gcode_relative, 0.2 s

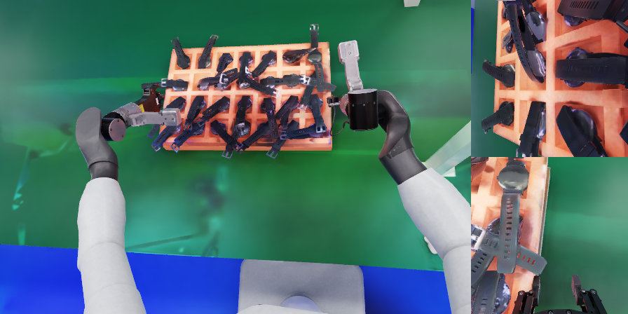R 630 -112 63, 58 5 -82, 11 -99 1, 40. L 648 429 66, 71 -23 -67, -69 -4 -72, 0. Camera 151 10 940, 32 18 -93, 6 -98 -17

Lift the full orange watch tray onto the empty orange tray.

T1 G91 G1 X-0.6 Y1.7 Z-6.1 A0.1 B0.3 C0.1 S44.7
T2 G91 G1 X0.2 Y-0.9 Z-7.4 A0.0 B0.3 C-0.3 S0.0
